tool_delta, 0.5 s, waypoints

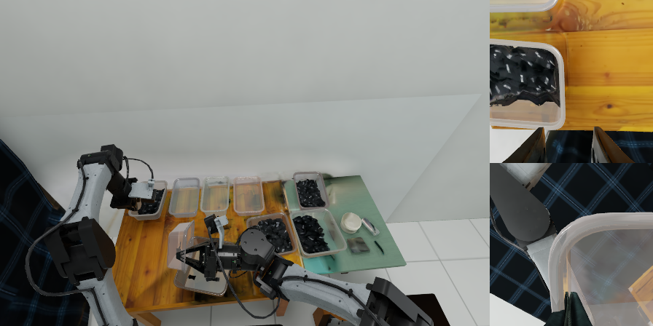R -170 595 248, -100 -5 4, -1 76 64, 2. L -403 727 485, 6 99 11, 5 10 -99, 32. Camera 887, -2 74 68, 100 3 0

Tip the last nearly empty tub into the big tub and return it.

R496507481513528514498 L500500500500500500500
